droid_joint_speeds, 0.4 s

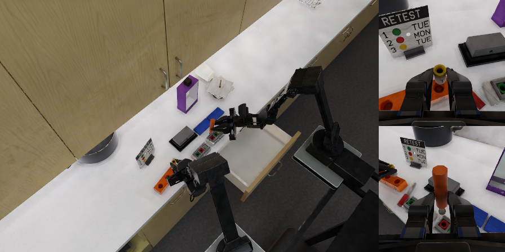R joints 19 32 46 -24 -61 6, 409 -72 151, 72 61 -31, 64 -77 -2, 19. L joints -21 39 45 -9 -61 1, 429 158 86, 88 -19 -44, -21 -98 1, 19. Camera 29 487 1264, 35 -37 -86, -71 -70 1

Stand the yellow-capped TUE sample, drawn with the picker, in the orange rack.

[0.00, 0.00, 0.00, 0.00, 0.00, 0.00, 0.90, -0.01, 0.08, -0.02, 0.00, -0.06, -0.01, 0.89]
